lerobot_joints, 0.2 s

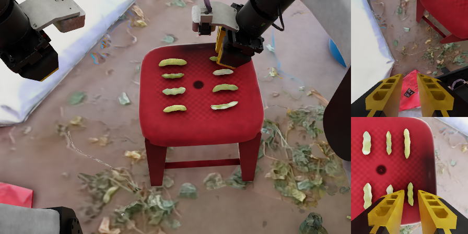R joints 27 136 135 -77 -26 -76, 414 54 242, -4 47 -88, 97 25 8, 25. L joints 20 79 85 -83 0 54, 245 328 338, 22 9 -97, -53 -82 -20, 27. Camera -24 7 687, 51 19 -84, 25 -97 -6
{"right_j1.pos": 27.1, "right_j2.pos": 136.5, "right_j3.pos": 135.0, "right_j4.pos": -77.3, "right_j5.pos": -26.0, "right_j6.pos": -75.9, "right_grip.pos": 27, "left_j1.pos": 19.9, "left_j2.pos": 78.5, "left_j3.pos": 84.9, "left_j4.pos": -82.6, "left_j5.pos": -0.5, "left_j6.pos": 53.7, "left_grip.pos": 29}

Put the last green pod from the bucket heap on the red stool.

{"right_j1.pos": 27.1, "right_j2.pos": 136.5, "right_j3.pos": 135.5, "right_j4.pos": -78.0, "right_j5.pos": -26.0, "right_j6.pos": -76.0, "right_grip.pos": 30, "left_j1.pos": 19.9, "left_j2.pos": 78.5, "left_j3.pos": 84.9, "left_j4.pos": -82.6, "left_j5.pos": -0.5, "left_j6.pos": 53.7, "left_grip.pos": 30}
